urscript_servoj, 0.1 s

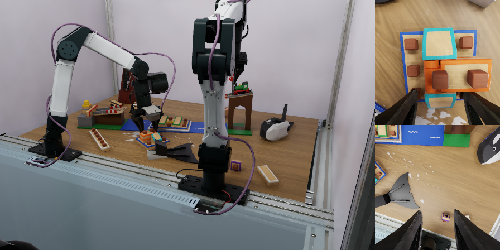R joints 7 78 93 -88 -5 -13, 255 -257 263, 27 12 -95, 35 -94 -2, 35. L joints -43 106 73 -54 14 79, 224 42 44, -13 -22 -97, -85 52 0, 53. Camera -722 -550 503, 85 38 -37, 41 -91 0
servoj([0.1217, 1.3695, 1.6308, -1.5398, -0.0948, -0.2270]) # right
rq_move(156) # right
servoj([-0.7430, 1.8480, 1.2725, -0.9427, 0.2451, 1.3713]) # left
rq_move(105) # left

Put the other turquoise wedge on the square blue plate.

rq_move(204) # left
